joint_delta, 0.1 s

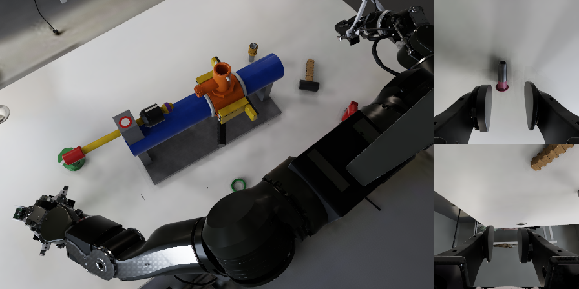R joints -7 53 18 75 54 15 -41, 313 -470 156, 76 -11 -64, 15 99 1, 35. L joints -38 -42 18 28 -49 12 52, 324 483 23, 22 23 -95, -71 70 1, 35. Camera -6 206 852, 30 -21 -93, -58 -82 0

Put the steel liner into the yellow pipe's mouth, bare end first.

R500500500500500500500499 L426535517344518430434501
